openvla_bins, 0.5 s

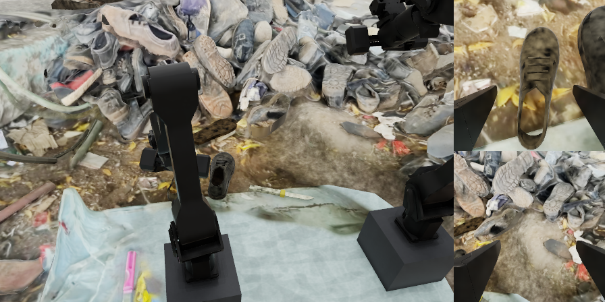R 355 -256 813, -13 3 99, 98 -12 13, 86. L -140 57 952, 0 33 94, 99 12 -4, 86. Camera 721, 0 -77 -64

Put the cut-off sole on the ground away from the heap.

128 128 128 128 128 128 255 139 93 122 128 128 127 254
